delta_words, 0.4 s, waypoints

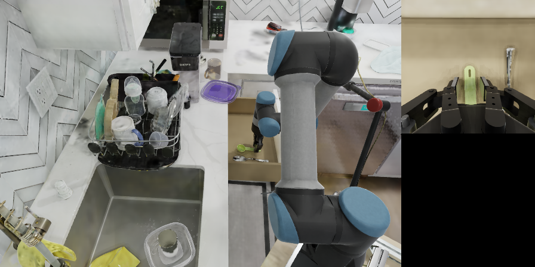R 265 989 927, 0 100 0, -4 0 -100, 32. Camera 814, 0 70 72, 100 0 0

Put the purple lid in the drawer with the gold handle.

R left 5 up 153 away 17 cw 5 open 1
